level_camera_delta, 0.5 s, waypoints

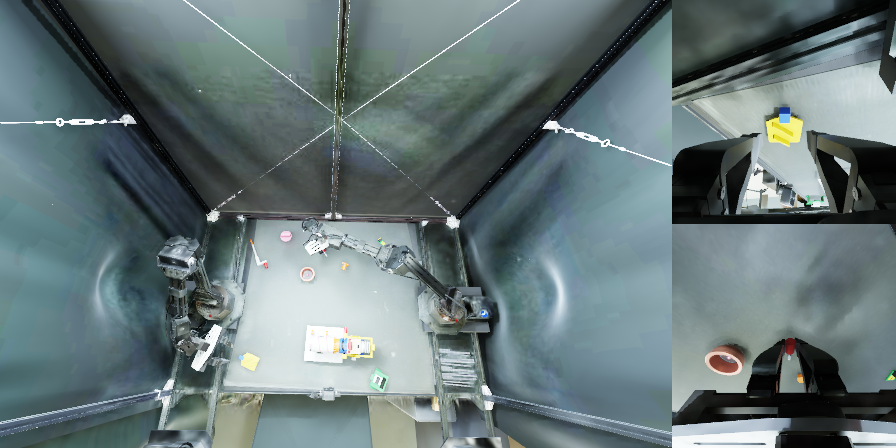R -22 1211 445, 0 100 -1, 81 1 59, 12. L -369 1185 14, 47 87 -18, 36 0 93, 38. Camera 1252, 3 90 43, 100 -3 0

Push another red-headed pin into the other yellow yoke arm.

R496482491500494500488 L500500500500500500501
